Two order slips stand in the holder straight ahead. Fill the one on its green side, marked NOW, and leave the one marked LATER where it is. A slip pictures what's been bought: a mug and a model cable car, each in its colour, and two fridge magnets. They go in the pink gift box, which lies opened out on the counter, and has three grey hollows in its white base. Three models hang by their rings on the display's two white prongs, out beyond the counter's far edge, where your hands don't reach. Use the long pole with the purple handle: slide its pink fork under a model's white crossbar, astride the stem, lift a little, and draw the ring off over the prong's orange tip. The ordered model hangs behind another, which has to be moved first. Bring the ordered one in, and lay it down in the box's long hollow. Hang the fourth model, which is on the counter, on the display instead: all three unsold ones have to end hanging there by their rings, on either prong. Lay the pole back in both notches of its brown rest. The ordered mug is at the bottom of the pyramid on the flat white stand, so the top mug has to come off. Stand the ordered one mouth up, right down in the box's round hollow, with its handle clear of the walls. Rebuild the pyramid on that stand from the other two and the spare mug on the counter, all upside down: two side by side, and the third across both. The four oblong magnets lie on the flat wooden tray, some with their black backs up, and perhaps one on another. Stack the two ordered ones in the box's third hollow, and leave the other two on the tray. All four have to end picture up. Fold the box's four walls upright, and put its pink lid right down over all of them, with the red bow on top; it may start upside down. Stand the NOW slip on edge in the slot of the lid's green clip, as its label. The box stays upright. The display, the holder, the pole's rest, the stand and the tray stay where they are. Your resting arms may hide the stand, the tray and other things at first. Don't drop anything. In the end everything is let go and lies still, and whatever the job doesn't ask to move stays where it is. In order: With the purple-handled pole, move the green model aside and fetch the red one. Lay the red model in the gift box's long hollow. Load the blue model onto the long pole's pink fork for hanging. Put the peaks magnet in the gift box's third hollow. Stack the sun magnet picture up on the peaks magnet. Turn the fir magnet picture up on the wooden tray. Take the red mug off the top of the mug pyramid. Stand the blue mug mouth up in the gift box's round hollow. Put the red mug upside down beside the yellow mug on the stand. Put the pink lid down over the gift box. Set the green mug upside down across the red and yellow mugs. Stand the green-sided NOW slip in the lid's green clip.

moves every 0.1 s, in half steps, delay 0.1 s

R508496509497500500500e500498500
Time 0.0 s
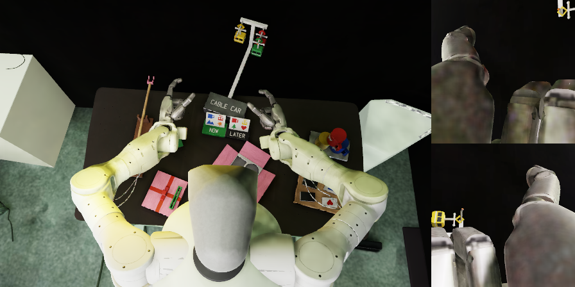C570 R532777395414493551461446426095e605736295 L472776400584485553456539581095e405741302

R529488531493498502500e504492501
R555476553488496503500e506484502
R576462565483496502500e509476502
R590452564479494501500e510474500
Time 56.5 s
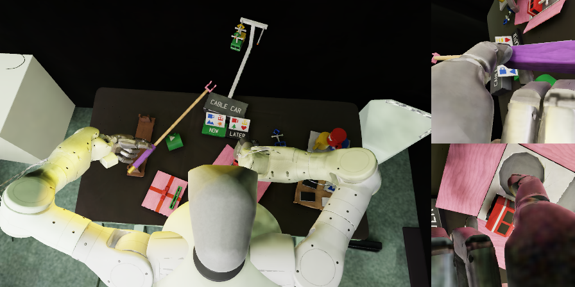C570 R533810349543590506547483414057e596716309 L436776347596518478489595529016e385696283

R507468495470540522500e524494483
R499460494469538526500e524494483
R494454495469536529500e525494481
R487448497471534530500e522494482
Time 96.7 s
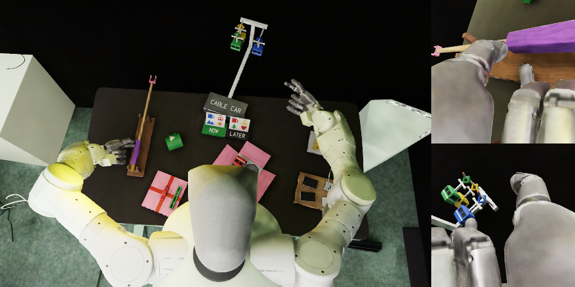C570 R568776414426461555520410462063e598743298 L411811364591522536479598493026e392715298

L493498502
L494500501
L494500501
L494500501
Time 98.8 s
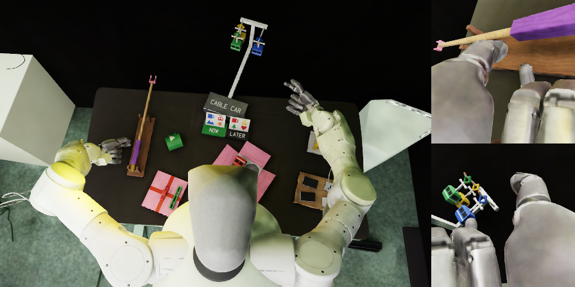C570 R567777414425463555518409462063e599743297 L407810365591522536480598493026e393715298

R504536470496496466500e529494477
R507540462498494458500e535492469
R512540456500494452500e539490464
R516536451505494448500e542486460
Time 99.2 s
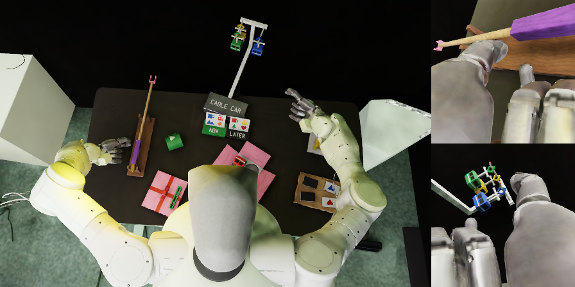C570 R568785407416485552494407464063e605741292 L407810365591522536480598493026e393715298

R520528449511494445500e542482457
R521518448513492444500e542480454
R521506448518492445500e540478453
R516494451523492449500e534476453
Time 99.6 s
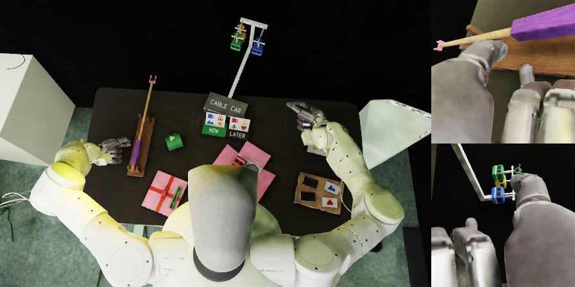C570 R571790396414517548460420455063e614738282 L407810365591522536480598493026e393715298

R509484453523490455500e531476458
R504480460523490462500e525476461
R500478467521492471500e519480469
R500480474517494478500e514486476
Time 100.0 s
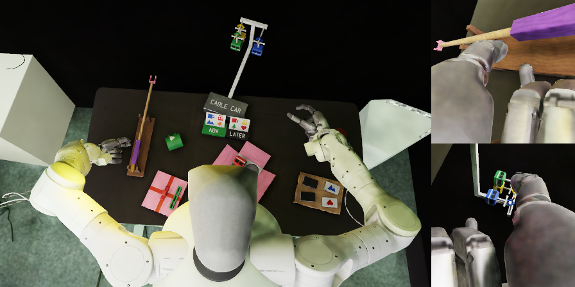C570 R572787386419536547442445440063e620733274 L407810365591522536480598493026e393715298

R500488484510496487500e508492486
R499496494e504496495
hold
hold
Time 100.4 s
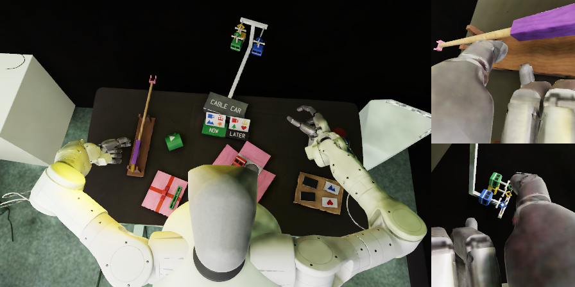C570 R572786384421539547439453436063e621731271 L407810365591522536480598493026e393715298

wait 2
R500500500502500497500e500498500
R504502501506498492500e502496501
R507502501508494486500e500494503
R510506503512492479500e501492506
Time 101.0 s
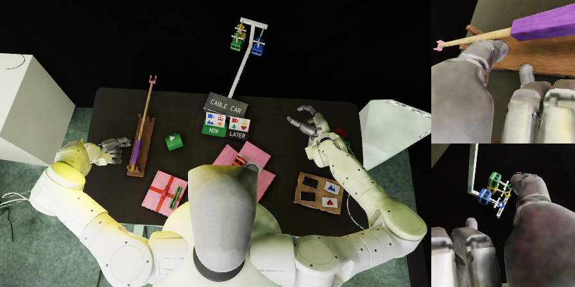C570 R572786384422541547438458433063e622730272 L407810365591522536480598493026e393715298

R512506502517490472500e499490507
R513506500520486465500e502486507
R514508498523480462500e501484508
R512508494525476459500e501482508
